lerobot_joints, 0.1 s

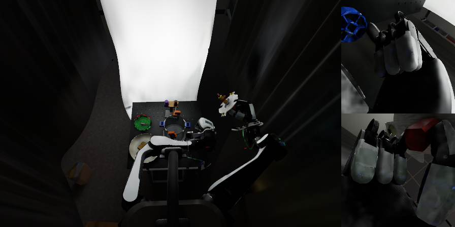R joints -79 -44 74 39 77 31, 487 -340 269, 40 79 46, -89 46 -3, 26, tips 39 97 69, 43 48 76, 23 76 1, 39 72 -12, 53 71 -25. L joints 16 -133 97 -102 -71 167, 423 -195 46, -3 -22 -98, 98 -20 1, 44, tips 32 -108 77, 36 -41 85, 15 -76 10, 30 -76 -4, 44 -76 -15. Camera -127 35 1157, 54 -3 -84, -4 -100 1
{"right_j1.pos": -79.3, "right_j2.pos": -44.3, "right_j3.pos": 74.2, "right_j4.pos": 38.5, "right_j5.pos": 76.7, "right_j6.pos": 30.7, "right_grip.pos": 27, "right_thumb_x.pos": 39.5, "right_thumb_y.pos": 97.0, "right_thumb_z.pos": 68.5, "right_index_x.pos": 43.3, "right_index_y.pos": 47.8, "right_index_z.pos": 76.4, "right_middle_x.pos": 23.1, "right_middle_y.pos": 75.8, "right_middle_z.pos": 0.6, "right_ring_x.pos": 38.7, "right_ring_y.pos": 72.2, "right_ring_z.pos": -11.8, "right_little_x.pos": 53.3, "right_little_y.pos": 71.1, "right_little_z.pos": -24.9, "left_j1.pos": 16.2, "left_j2.pos": -133.4, "left_j3.pos": 96.7, "left_j4.pos": -101.8, "left_j5.pos": -71.1, "left_j6.pos": 167.5, "left_grip.pos": 47, "left_thumb_x.pos": 32.3, "left_thumb_y.pos": -108.1, "left_thumb_z.pos": 77.4, "left_index_x.pos": 35.9, "left_index_y.pos": -40.7, "left_index_z.pos": 85.3, "left_middle_x.pos": 14.8, "left_middle_y.pos": -76.5, "left_middle_z.pos": 9.8, "left_ring_x.pos": 30.5, "left_ring_y.pos": -76.3, "left_ring_z.pos": -3.8, "left_little_x.pos": 43.9, "left_little_y.pos": -76.4, "left_little_z.pos": -14.7}

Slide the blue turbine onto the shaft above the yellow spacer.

{"right_j1.pos": -79.3, "right_j2.pos": -44.3, "right_j3.pos": 74.2, "right_j4.pos": 38.5, "right_j5.pos": 76.7, "right_j6.pos": 30.7, "right_grip.pos": 0, "right_thumb_x.pos": 39.9, "right_thumb_y.pos": 96.9, "right_thumb_z.pos": 68.2, "right_index_x.pos": 43.3, "right_index_y.pos": 47.5, "right_index_z.pos": 76.5, "right_middle_x.pos": 23.1, "right_middle_y.pos": 75.8, "right_middle_z.pos": 0.5, "right_ring_x.pos": 38.7, "right_ring_y.pos": 72.2, "right_ring_z.pos": -11.8, "right_little_x.pos": 53.3, "right_little_y.pos": 71.1, "right_little_z.pos": -24.9, "left_j1.pos": 15.6, "left_j2.pos": -126.4, "left_j3.pos": 82.5, "left_j4.pos": -95.9, "left_j5.pos": -73.5, "left_j6.pos": 167.7, "left_grip.pos": 0, "left_thumb_x.pos": 32.2, "left_thumb_y.pos": -108.2, "left_thumb_z.pos": 77.4, "left_index_x.pos": 35.9, "left_index_y.pos": -40.6, "left_index_z.pos": 85.3, "left_middle_x.pos": 14.8, "left_middle_y.pos": -76.5, "left_middle_z.pos": 9.9, "left_ring_x.pos": 30.5, "left_ring_y.pos": -76.3, "left_ring_z.pos": -3.7, "left_little_x.pos": 43.9, "left_little_y.pos": -76.4, "left_little_z.pos": -14.7}
